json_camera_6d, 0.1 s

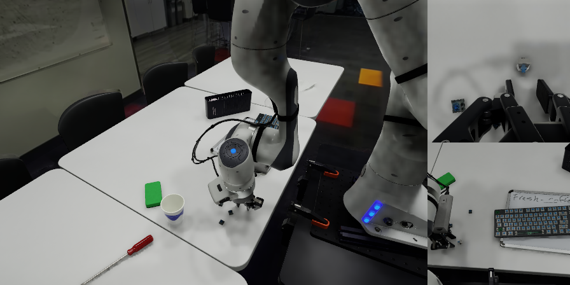R 102 214 823, 17 56 81, 90 25 -37, 34. Camera 689, -2 -80 -60
{"arm": {"position": [0.102, 0.214, 0.823], "rotation": [0.411, -0.788, 0.459, 0.895, 0.253, -0.366], "gripper": 0.034}}

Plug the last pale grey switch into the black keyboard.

{"arm": {"position": [0.104, 0.212, 0.825], "rotation": [0.412, -0.788, 0.458, 0.894, 0.255, -0.367], "gripper": 0.034}}
